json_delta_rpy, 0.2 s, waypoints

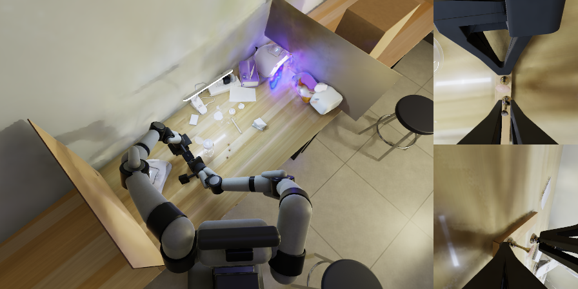R 419 163 15, 68 50 -53, 43 32 85, 0. L 446 188 46, -12 -19 -97, -53 84 -10, 8. Camera -39 50 1174, 42 -2 -91, -4 -100 0

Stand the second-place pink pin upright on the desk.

{"right": {"position": {"x": -1.1, "y": -2.9, "z": -5.8}, "rotation": {"roll": -0.8, "pitch": 1.1, "yaw": -0.2}}, "left": {"position": {"x": 3.9, "y": -1.4, "z": 47.5}, "rotation": {"roll": 0.1, "pitch": -0.5, "yaw": 0.5}, "grip": 0.04}}
